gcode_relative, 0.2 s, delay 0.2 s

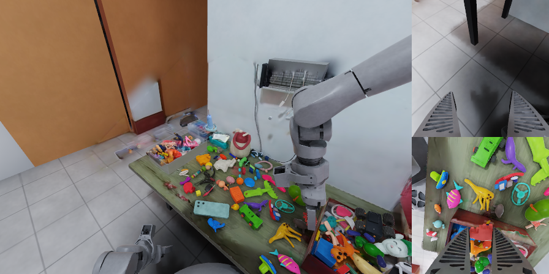R 355 -317 147, -13 -27 -95, 92 -39 -1, 49. L 403 249 -169, 48 0 -88, 0 -100 0, 119. Base. Camera 40 24 670, 84 0 -54, 0 -100 0

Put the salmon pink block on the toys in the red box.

T1 G91 G1 X2.3 Y-24.2 Z-20.7 A0.3 B-0.8 C-2.2 S43.2
